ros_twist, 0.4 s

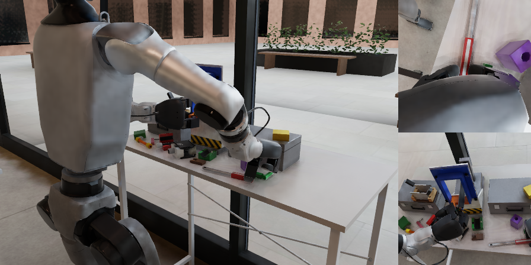R 300 -216 11, 3 26 -96, 94 32 12, 13, tips -24 76 127, -23 97 123, -56 47 56. L 351 31 116, 97 12 -22, 9 -98 -16, 10, tips 9 70 122, 6 83 127, 44 34 51. Camera -389 -638 381, 72 62 -30, 65 -76 0

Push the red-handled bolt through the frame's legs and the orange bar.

right_twist: {linear: {x: -0.002, y: 0.001, z: 0.046}, angular: {x: 0.01, y: 0.03, z: -0.01}}
right_gripper: {position: 0.000}
right_thumb: {thumb_x: 0.000, thumb_y: 0.000, thumb_z: 0.000}
right_index: {index_x: 0.000, index_y: 0.000, index_z: 0.000}
right_middle: {middle_x: 0.000, middle_y: 0.000, middle_z: 0.000}
left_twist: {linear: {x: 0.000, y: 0.000, z: 0.000}, angular: {x: 0.00, y: 0.00, z: 0.00}}
left_gripper: {position: 0.000}
left_thumb: {thumb_x: 0.000, thumb_y: 0.000, thumb_z: 0.000}
left_index: {index_x: 0.000, index_y: 0.000, index_z: 0.000}
left_middle: {middle_x: 0.000, middle_y: 0.000, middle_z: 0.000}
